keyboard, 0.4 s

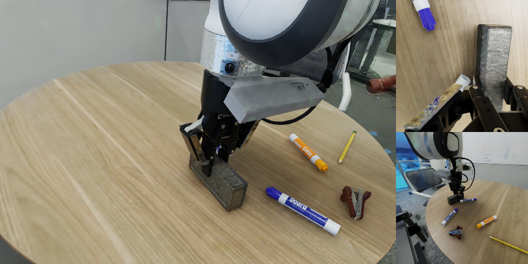R 59 283 361, 0 100 0, -85 0 -53, 29. Camera 323, 6 52 85, 99 -11 0

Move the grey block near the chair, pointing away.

> a1 f1 x24
